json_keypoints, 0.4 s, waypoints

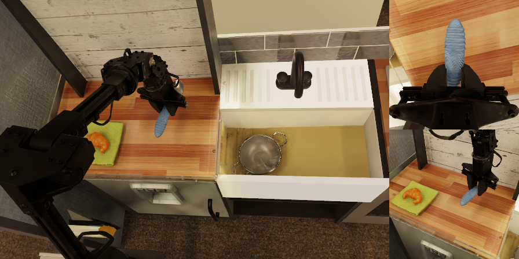R 332 -61 67, 1 -1 -100, 24 97 -1, 20. Camera -2 -251 700, 40 18 -90, 7 -98 -17
{"arm": {"points": [330.9, -59.8, 187.2, 327.4, -80.7, 67.3, 337.1, -41.8, 67.0]}}

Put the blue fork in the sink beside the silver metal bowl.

{"arm": {"points": [285.7, -215.0, 169.0, 278.3, -229.1, 49.5, 292.4, -208.9, 48.8]}}
